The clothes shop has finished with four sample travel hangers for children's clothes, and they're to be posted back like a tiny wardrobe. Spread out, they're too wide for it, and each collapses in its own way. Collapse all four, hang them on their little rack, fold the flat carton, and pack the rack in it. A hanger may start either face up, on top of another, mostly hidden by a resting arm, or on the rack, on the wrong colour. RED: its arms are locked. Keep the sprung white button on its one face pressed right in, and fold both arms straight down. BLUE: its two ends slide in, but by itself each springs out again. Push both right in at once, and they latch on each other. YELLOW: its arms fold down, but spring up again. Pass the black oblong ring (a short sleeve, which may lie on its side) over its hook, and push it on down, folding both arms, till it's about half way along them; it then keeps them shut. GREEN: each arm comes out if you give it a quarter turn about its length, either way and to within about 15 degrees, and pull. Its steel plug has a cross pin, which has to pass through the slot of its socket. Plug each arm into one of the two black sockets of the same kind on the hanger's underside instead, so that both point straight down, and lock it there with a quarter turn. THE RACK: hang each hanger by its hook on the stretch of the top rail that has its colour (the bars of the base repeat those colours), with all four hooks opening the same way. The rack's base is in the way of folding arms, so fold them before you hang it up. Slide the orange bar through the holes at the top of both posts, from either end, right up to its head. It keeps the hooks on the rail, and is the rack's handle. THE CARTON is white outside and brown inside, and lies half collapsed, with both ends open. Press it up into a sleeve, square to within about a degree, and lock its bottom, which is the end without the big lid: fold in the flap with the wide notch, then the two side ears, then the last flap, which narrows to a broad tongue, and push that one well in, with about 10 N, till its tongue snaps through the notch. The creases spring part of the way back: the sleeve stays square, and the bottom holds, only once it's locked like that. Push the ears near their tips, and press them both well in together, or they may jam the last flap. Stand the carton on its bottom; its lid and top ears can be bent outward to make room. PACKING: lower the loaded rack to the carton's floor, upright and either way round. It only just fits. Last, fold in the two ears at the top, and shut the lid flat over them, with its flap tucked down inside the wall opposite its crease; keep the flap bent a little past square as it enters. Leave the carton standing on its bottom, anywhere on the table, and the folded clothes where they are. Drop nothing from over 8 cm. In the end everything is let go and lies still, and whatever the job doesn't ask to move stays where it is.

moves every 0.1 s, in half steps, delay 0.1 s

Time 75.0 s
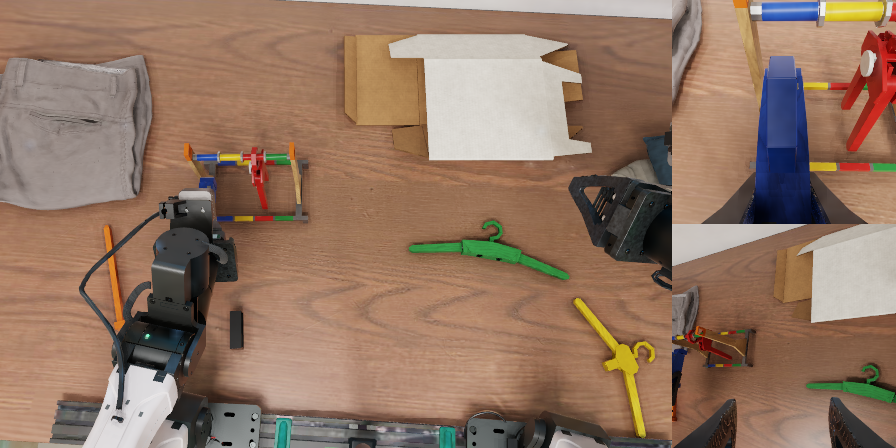C573 R560638303462565566588546505043 L449699314496561579600502503020

L508474552506504498490
L512462553510506497490
L511462549512506497490
L511464545512506497490
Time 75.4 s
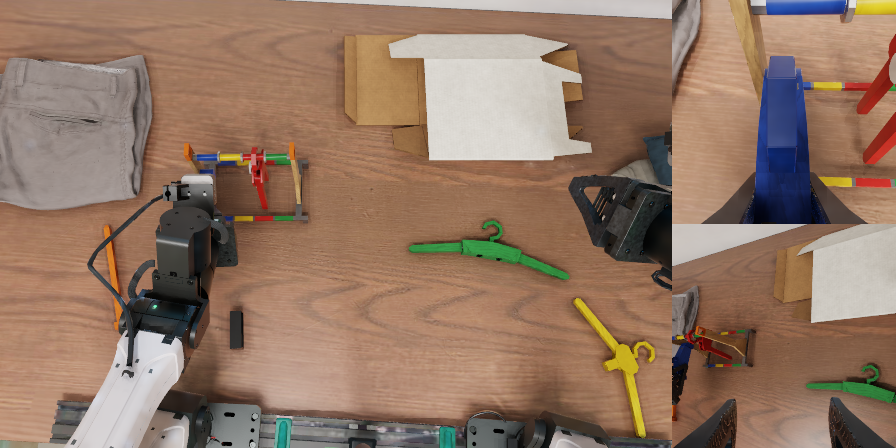C573 R560638303462565566588546505043 L448702319495564577600503504020

L511466541510506497490
L511464541510504495490
L512462535512504495490
L512464535512504495490
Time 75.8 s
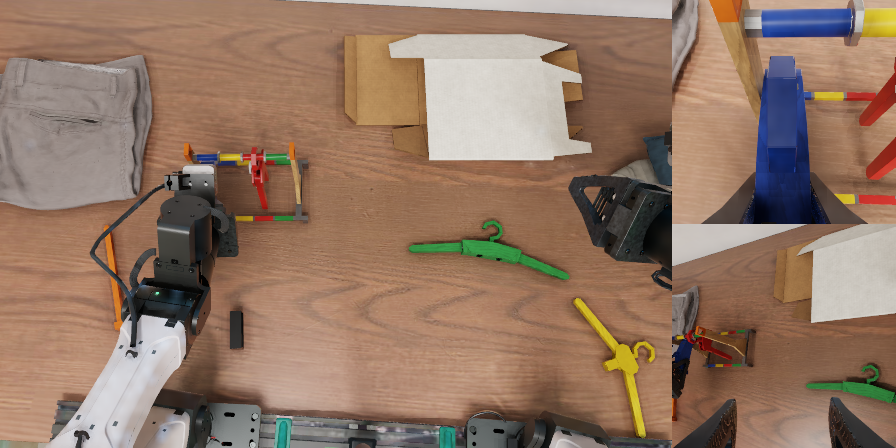C573 R560638303462565566588546505043 L448703322495564577600503504020

L512468535512504495490
L510470533510504495490
L510468529510504495490
L510464527512506495490
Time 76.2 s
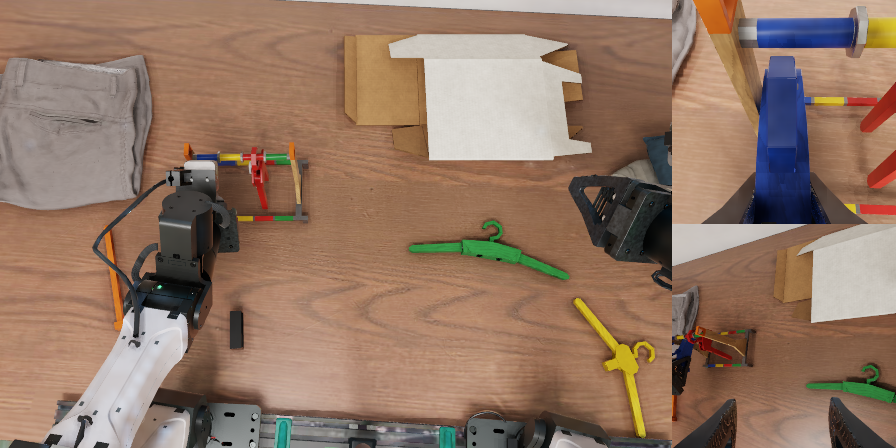C573 R560638303462565566588546505043 L448704324495564577600503504020

L512462525512506495490
L512464525512506495490
L512464523512506497490
L509472519508504497490
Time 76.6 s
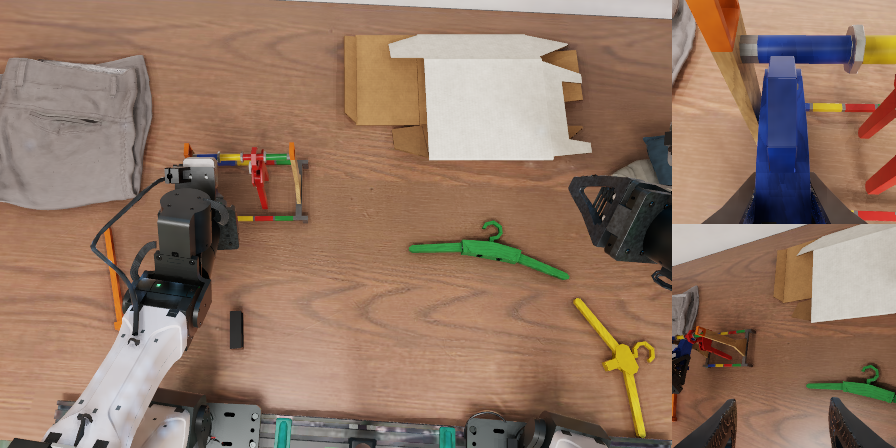C573 R560638303462565566588546505043 L448702325496563578600502504020

L507484512
L504492506
hold
hold
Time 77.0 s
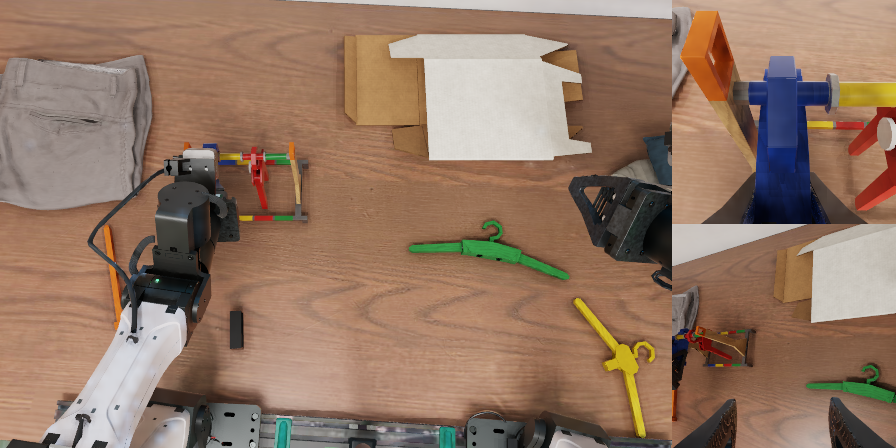C573 R560638303462565566588546505043 L449699327497560580600501502020

hold
L500504502
L500506506
L501508508
L501506510
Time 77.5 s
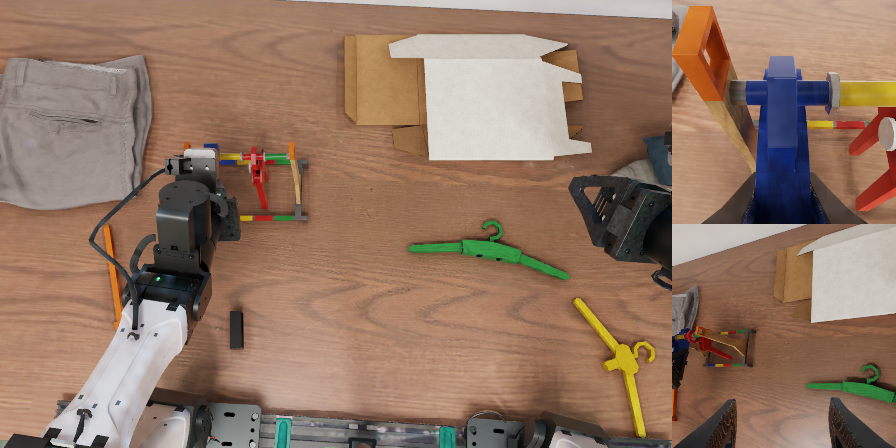C573 R560638303462565566588546505043 L449700328497561579600501502020

L499506510
L499506510
L499506510
L497506510
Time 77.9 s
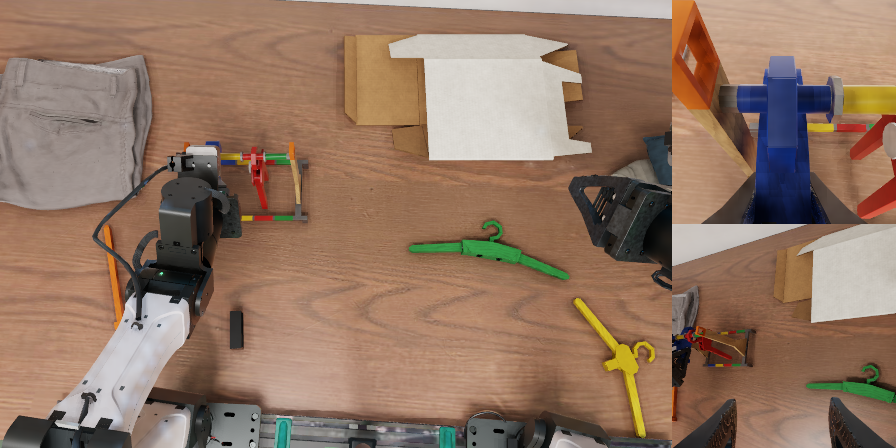C573 R560638303462565566588546505043 L450701329498561579600501502020

L496510506
L496514504
L498514500
L498514494
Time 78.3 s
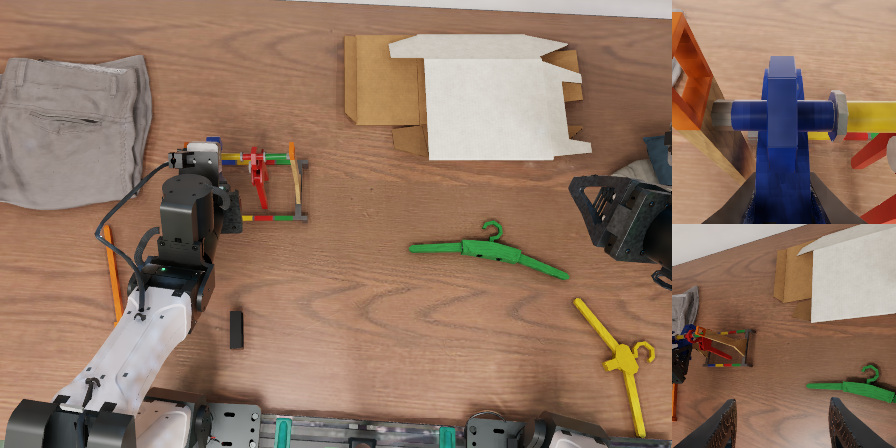C573 R560638303462565566588546505043 L450702331498560580600501502020

L497512492
L495512492
L495512492
L497512492
L497512492
L497512492
L497512492
L497512492
L498508494
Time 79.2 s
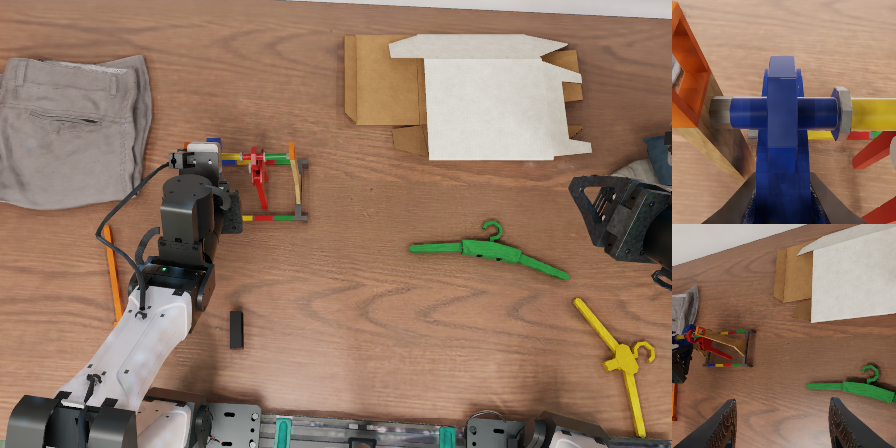C573 R560638303462565566588546505043 L449703331498560580600501502020

L498504496
hold
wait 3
L500500500500500500514
L500500500500500500509
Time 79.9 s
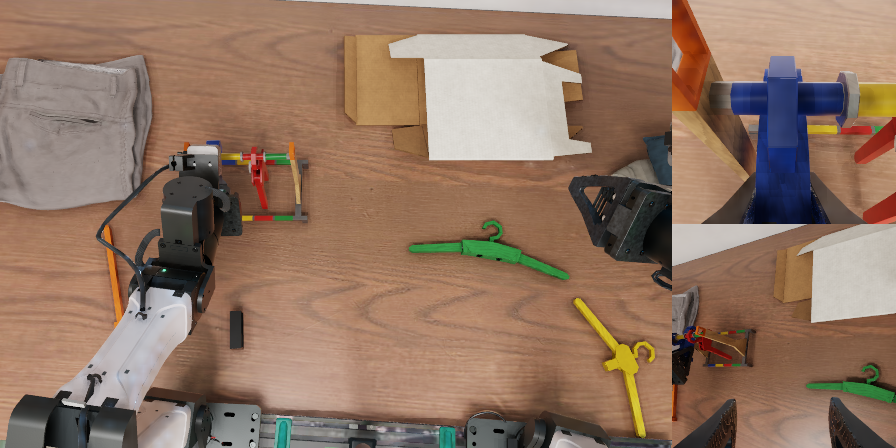C573 R560638303462565566588546505043 L449703331498560580600501502020

L500500500500500500507
hold
hold
hold
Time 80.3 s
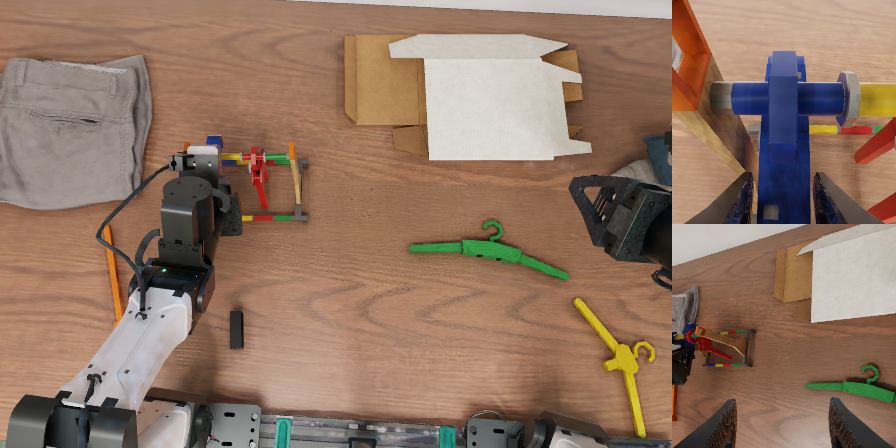C573 R560638303462565566588546505043 L449703331498560580600501502029

hold
L501488482
L502476464
L501462452
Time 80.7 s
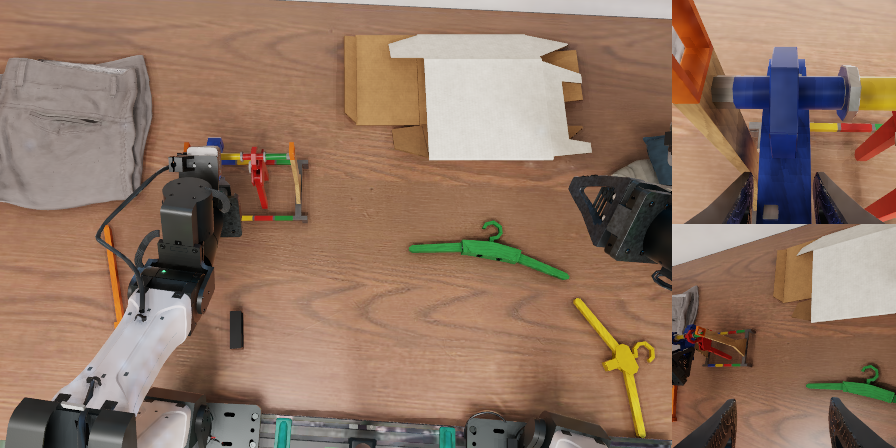C573 R560638303462565566588546505043 L449703329497561579600501502029

L505454454
L505456454
L507460451
L505460452
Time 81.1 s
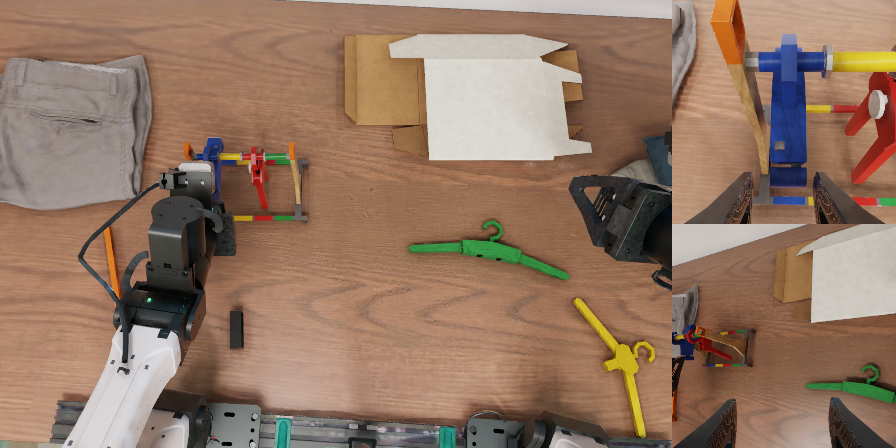C573 R560638303462565566588546505043 L449697321498561579600501501029

L505458452
L534472468496518506527
L563482484491540515527
L594492495485558521513
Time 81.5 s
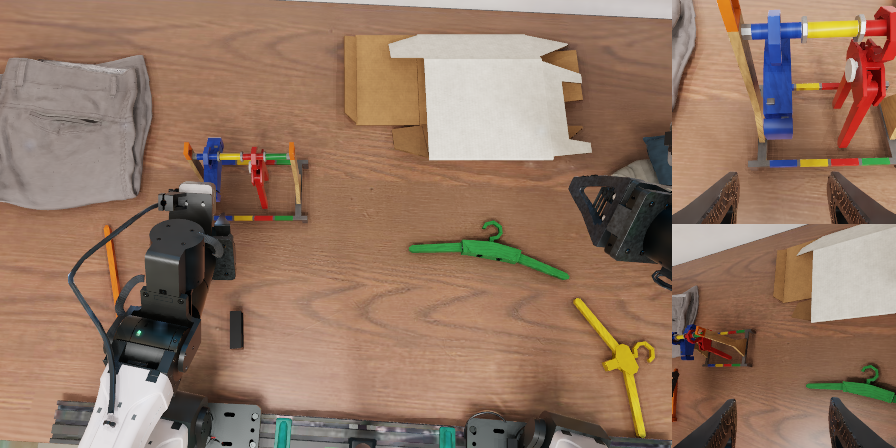C573 R560638303462565566588546505043 L451694312501564577600503496049

L612490500486568523500
L628496501484574525500
L636504499482574525500
L644504502484574523500
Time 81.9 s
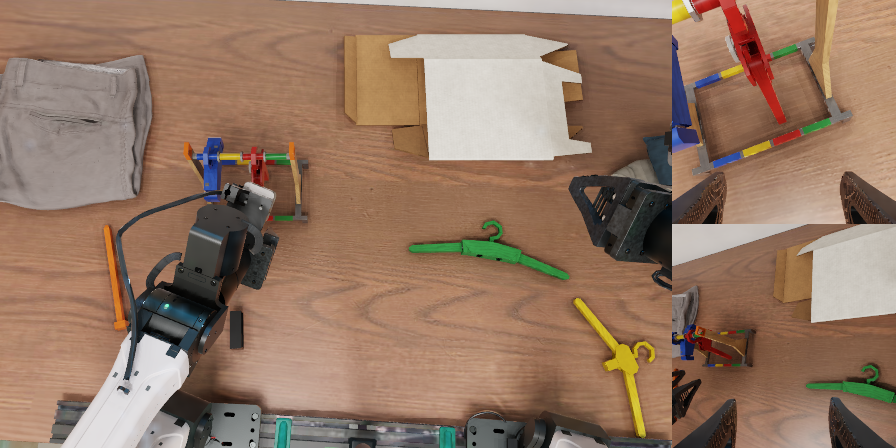C573 R560638303462565566588546505043 L468698311516575565592513462055

L650508502483574521500
L654514499483574521500
L660516499481574521500
L664518499481574521500
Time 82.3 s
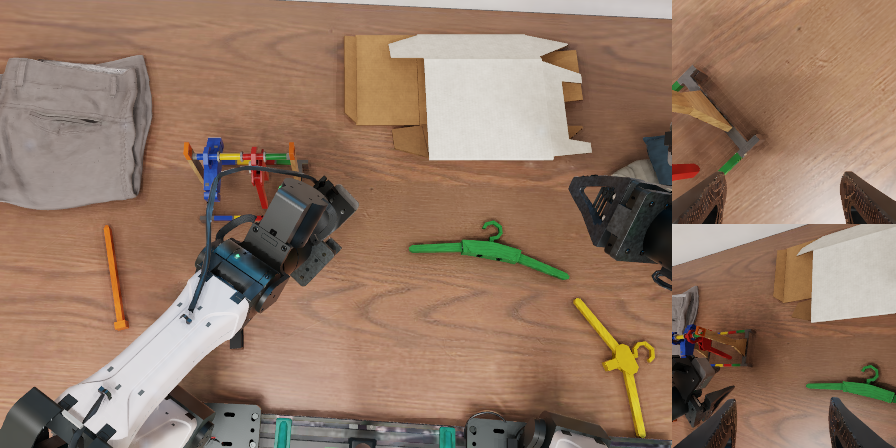C573 R560638303462565566588546505043 L490703311526585545568517429055

L666518498481576519500
L668520496481576517500
L668522496481576517500
L660520495481572515500
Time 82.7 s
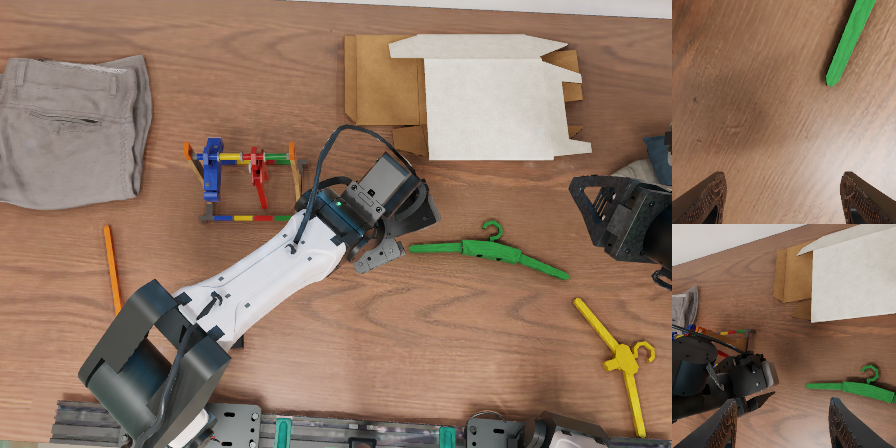C573 R560638303462565566588546505043 L515709311525594521535512407055

L650518494483570513500
L632514493485562509500
L618512492486556507500
L580504490492540501500
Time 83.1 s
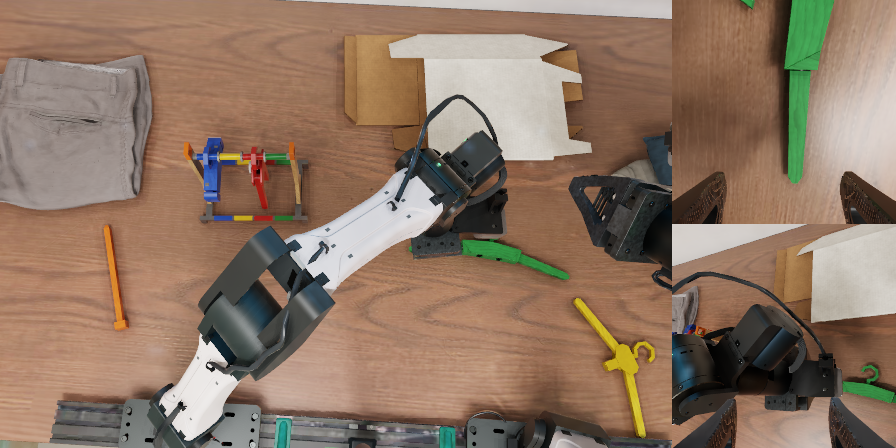C573 R560638303462565566588546505043 L536714312518598502502502400055

L549498491498524496500
L523492488498514496500
L519490491498508496500
L517494489498506496500
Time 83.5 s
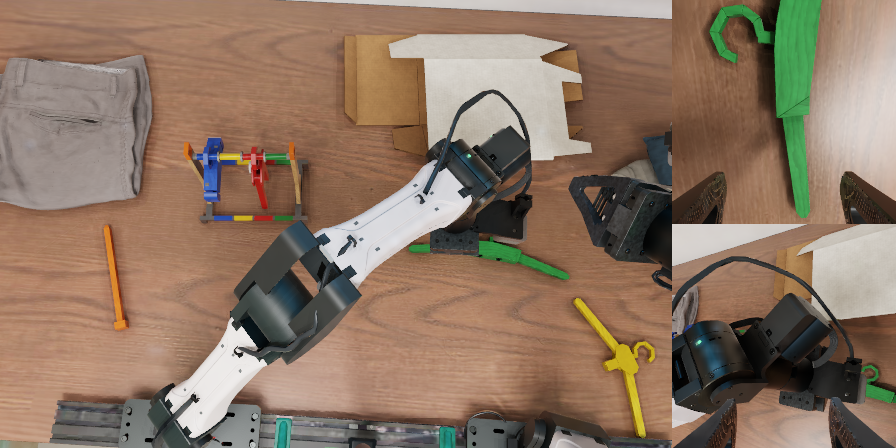C573 R560638303462565566588546505043 L542715312517598499490500400055

L517496489498504498500
L513498489
L509500491
L504502496
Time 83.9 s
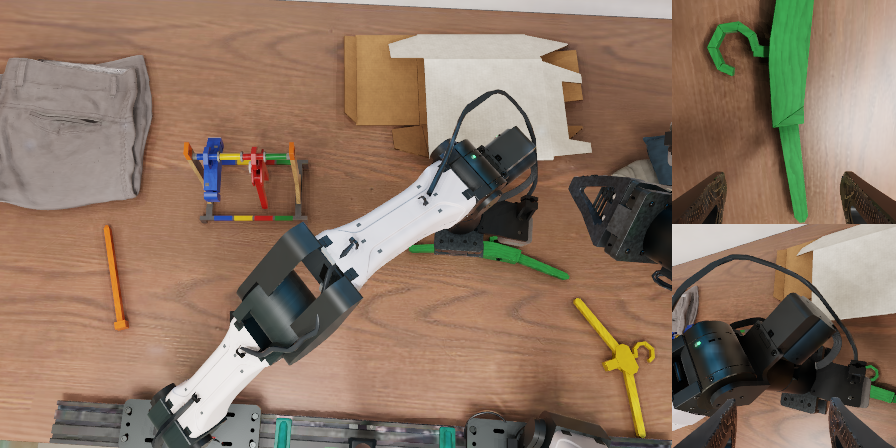C573 R560638303462565566588546505043 L543714311518598498488500401055

hold
hold
hold
hold
L516518499501500508486
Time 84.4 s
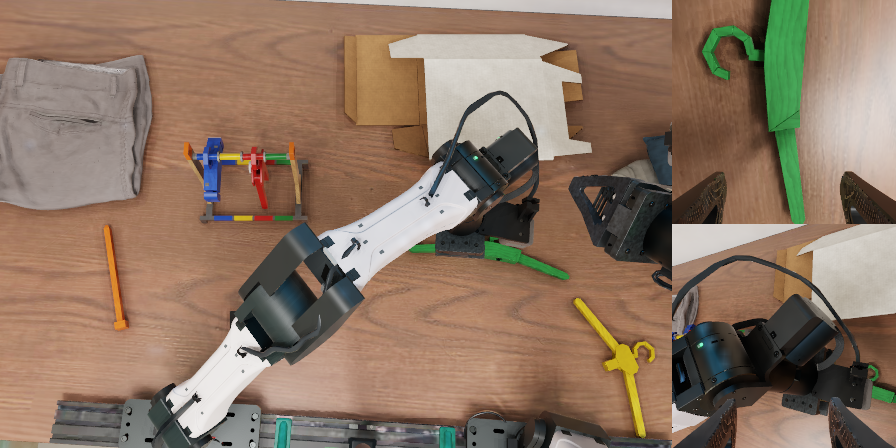C573 R560638303462565566588546505043 L544715311518598497488499401055

L528534496501500514486
L534544496503500518493
L518536499505498516500
L507526510509496511500
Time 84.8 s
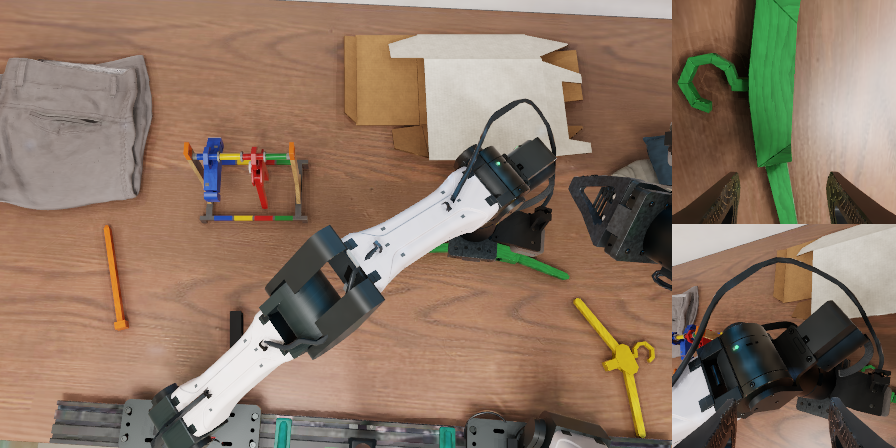C573 R560638303462565566588546505043 L549720308512599494485496401042

L499518514509494509500
L497520514509494511500
L495518510507494510500
L495518508507494510500
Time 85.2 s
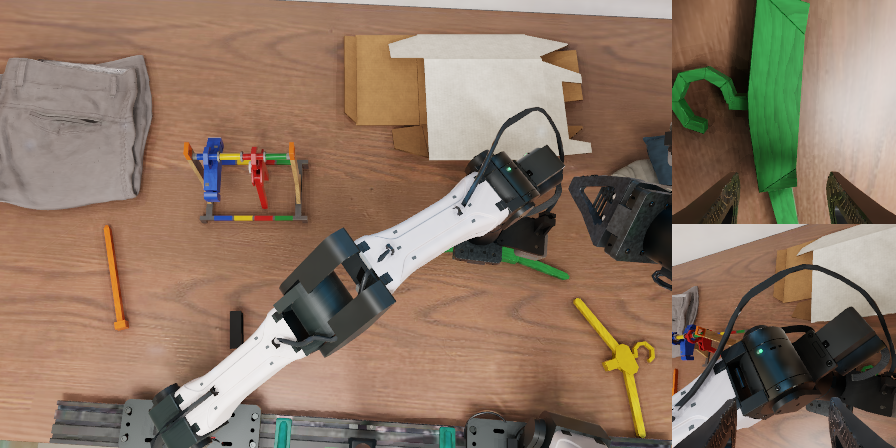C573 R560638303462565566588546505043 L550723309508600496485497401042

L495516508507496510500
L495518508507496510500
L495520508505496510500
L495520508505496510500
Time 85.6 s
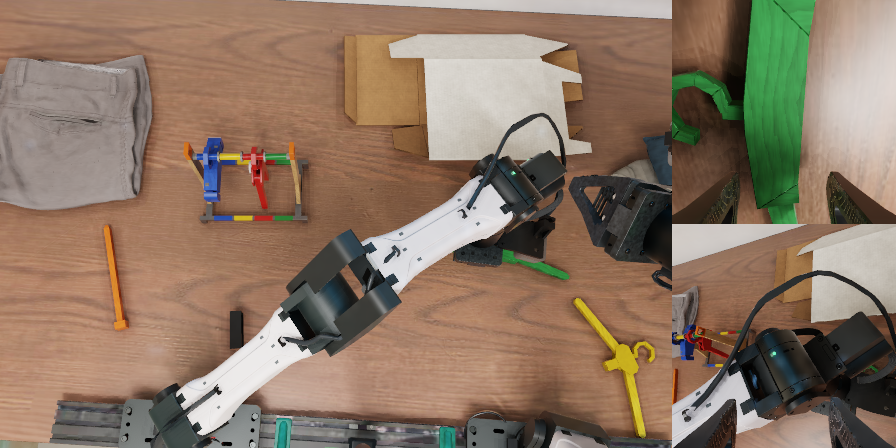C573 R560638303462565566588546505043 L550726309505600497485497401042

L495514508507494508500
L495506508506494506500
L494502506506496504500
L495502508506496504500
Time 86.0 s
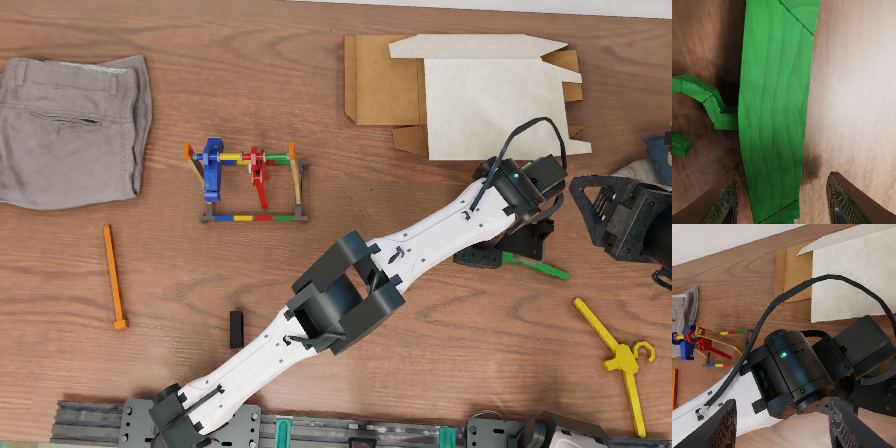C573 R560638303462565566588546505043 L550728309503600497485497401042

L493502509504496504500
L492502507504496504500
L496502506
L496502504
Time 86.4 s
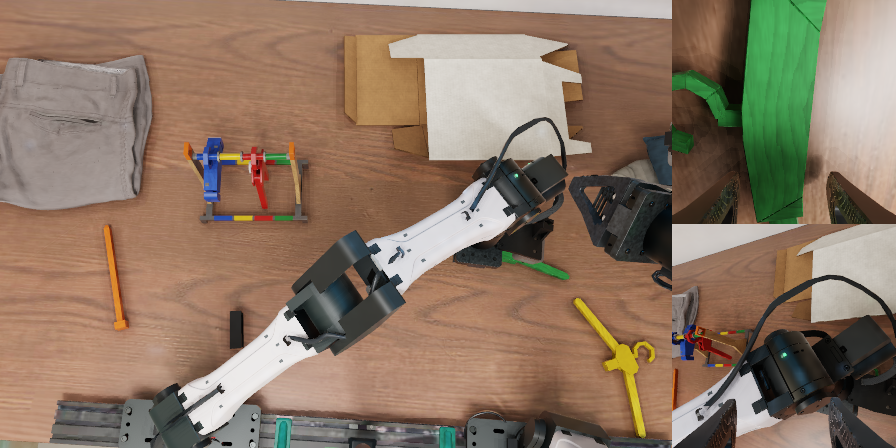C573 R560638303462565566588546505043 L549728309502600498486498401042

L496502500
L496502500
hold
hold
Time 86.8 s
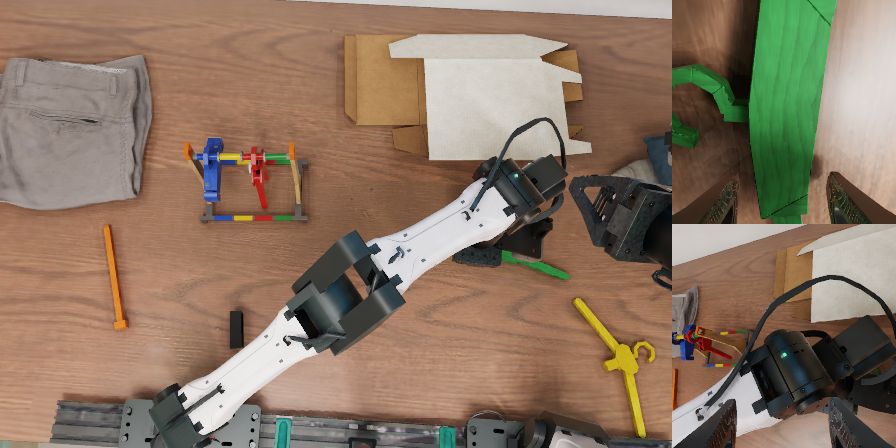C573 R560638303462565566588546505043 L549728310501600499487499401042

hold
hold
hold
hold
hold
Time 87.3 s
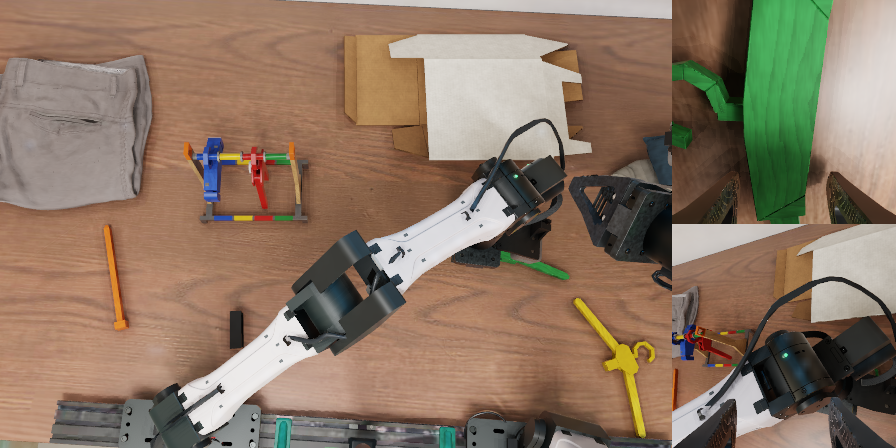C573 R560638303462565566588546505043 L549728310500600499487499401042

hold
L502496500
L502496500500500500466
L502496500500500500466
L502496502500500498486
L504496502502500498487
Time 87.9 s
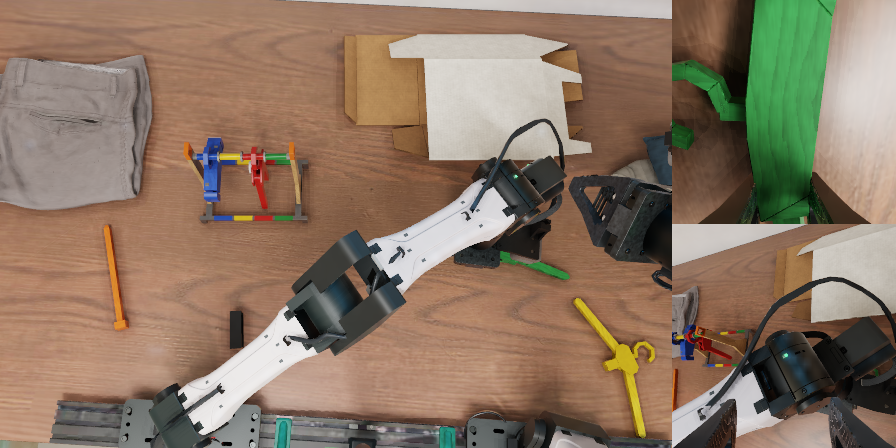C573 R560638303462565566588546505043 L548728310500600499487499401022

L502496500500500500487
L502496500500500500487
L496478496
L487462493
L469438484500500496490
L452416477501500492490
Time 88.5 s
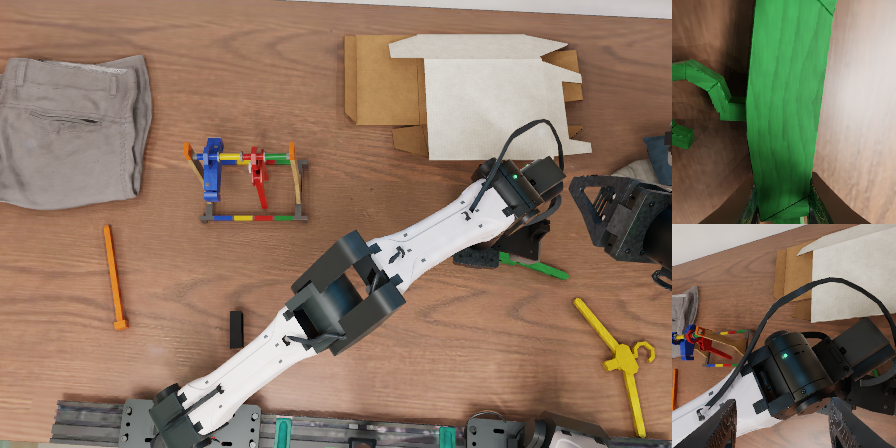C573 R560638303462565566588546505043 L547728308499600498487497401022

R461496491492490503500 L438388480504500476490
R421494481486482505500 L433374485507500461490
R392490475480476507500 L414364504508500445490
R388490474477478510500 L407364520509502431490
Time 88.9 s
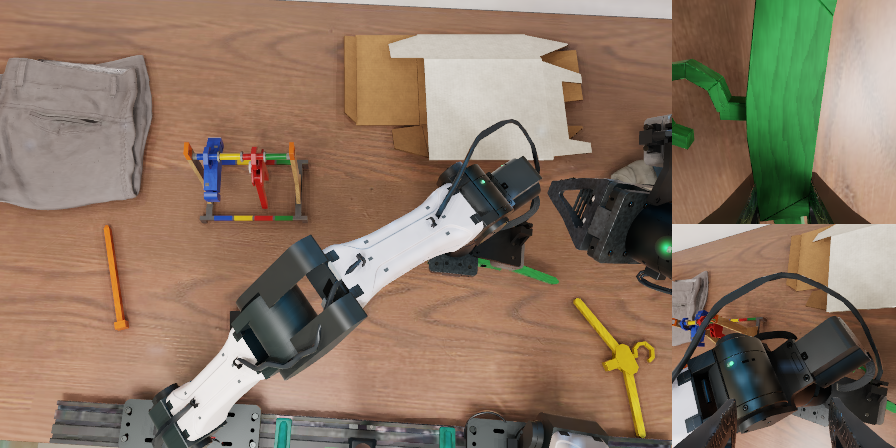C573 R551637302456567560587548511043 L537714305510599501488502401022

R398492477476484508500 L403368523511504423490
R406496480476486508500 L405372515511508421490
R445498488482496505500 L410374506510512419490
R477500494490502503500 L416374502510514417490
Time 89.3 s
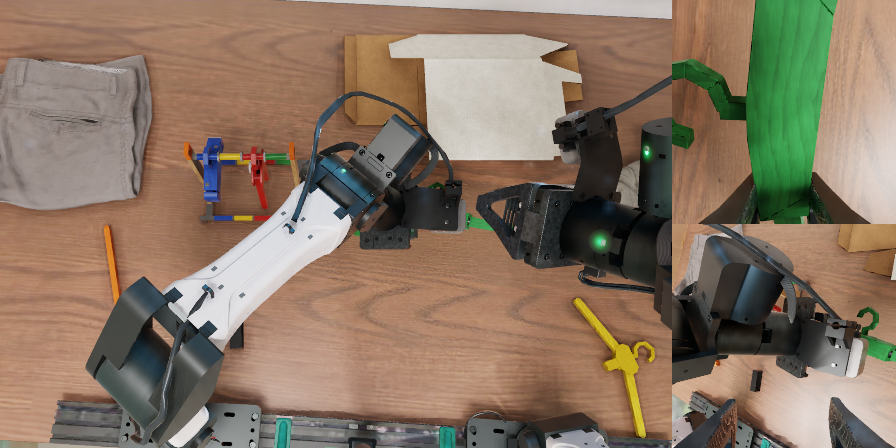C573 R533635298445571545583553518043 L520693312548587513498516401022

R498502496494504500500 L428384499511516423490
R498500496 L439392492511518427490
R498500496 L471428482507520449490
L494458474502518470490
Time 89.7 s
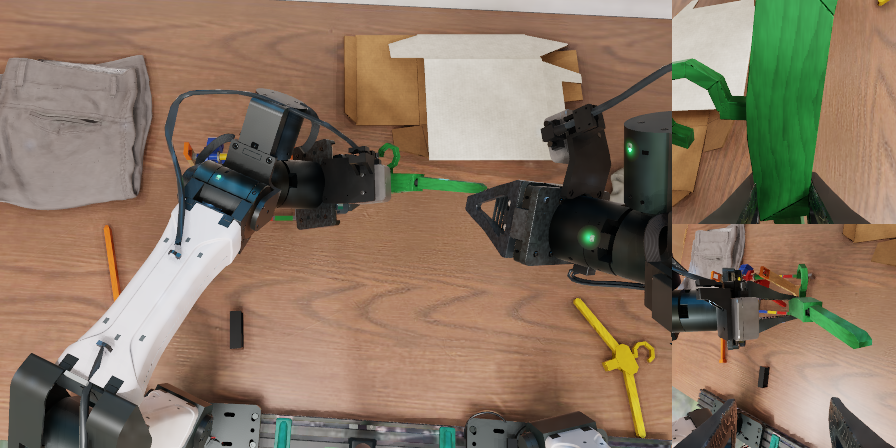C573 R532635297445572544583554515043 L506676317575563520507523403022

L508478473501516482490
L505486480503512488490
L503488486503508492490
L501488488504508494490
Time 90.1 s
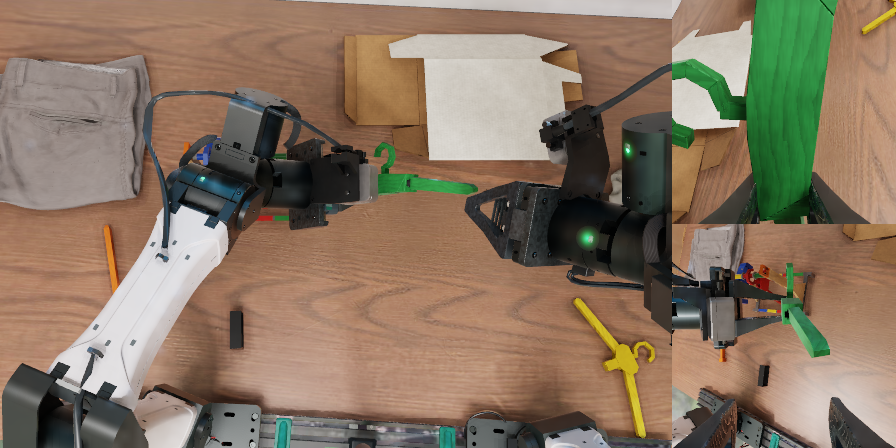C573 R532635297446572543583554515043 L506674315581557516504521402022

L499490492504504494490
L498492496
L498498498
hold
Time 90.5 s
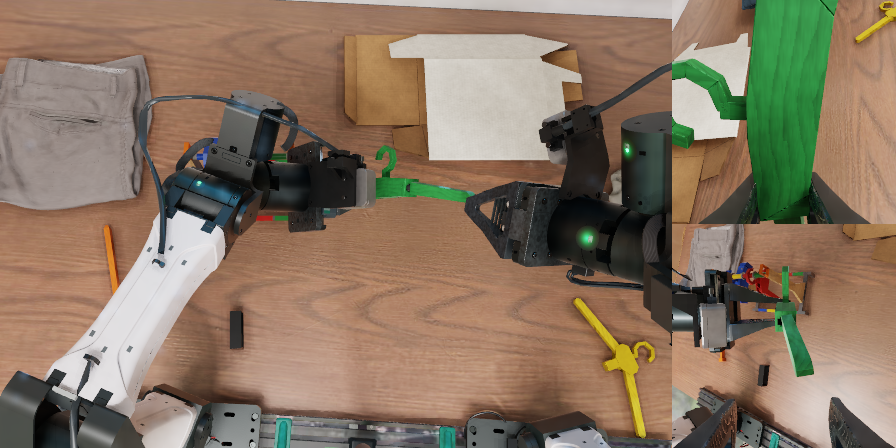C573 R532636297446572543583554515043 L506672314583554514502523403022

hold
hold
hold
R499514512500494506488
R498526522501488510488
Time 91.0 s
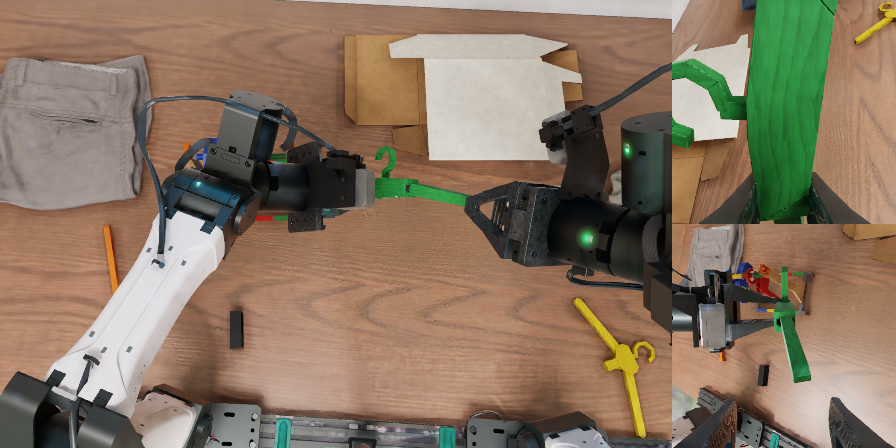C573 R532635297446572543583554515041 L506672314583553514502523403022

R495530520499486510494
R489534515499488508500
R483528511500490506500
R482528507498492504500
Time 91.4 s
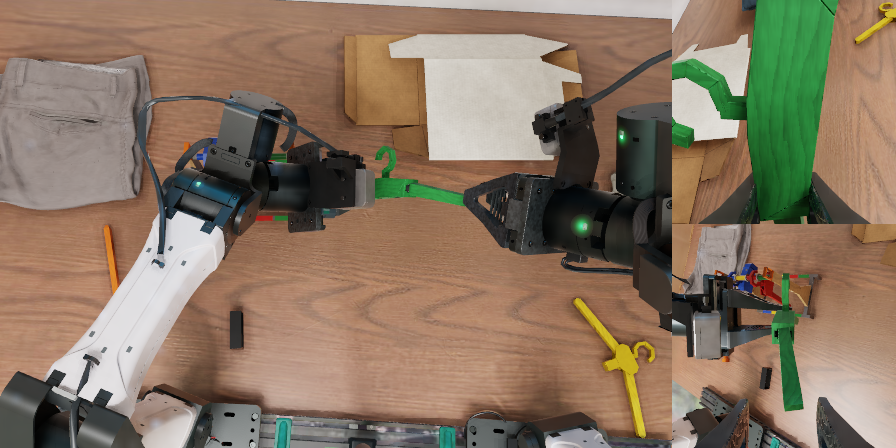C573 R531639301442570542581556518032 L506672314583553514502523403022

R488520503498494504500
R486520501498496504500
R484520503
R484522501
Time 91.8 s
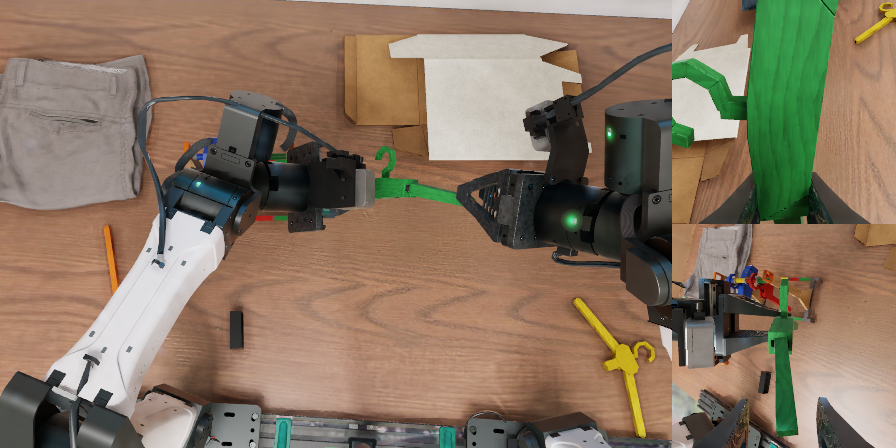C573 R530641303441569542580557520032 L506672314583553514502523403022

R486522501
R488522501
R492518501
R498514500
